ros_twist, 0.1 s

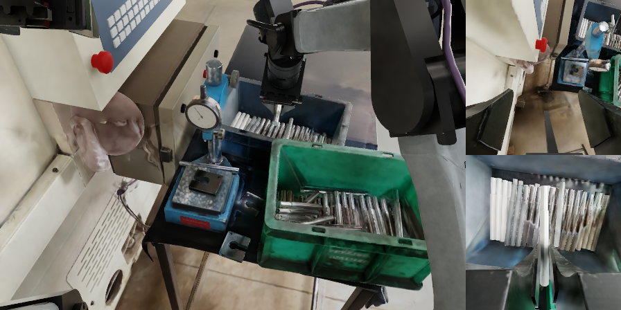R 518 -29 139, 56 -8 -82, -13 -99 0, 11. L 275 257 427, 82 -1 -58, 1 -100 2, 87. Camera -78 37 617, 68 3 -73, 8 -100 3

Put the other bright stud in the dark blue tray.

right_twist: {linear: {x: -0.057, y: -0.013, z: -0.236}, angular: {x: -0.16, y: 0.27, z: -0.03}}
right_gripper: {position: 0.000}
left_twist: {linear: {x: 0.000, y: 0.000, z: 0.000}, angular: {x: 0.00, y: 0.00, z: 0.00}}
left_gripper: {position: 0.087}
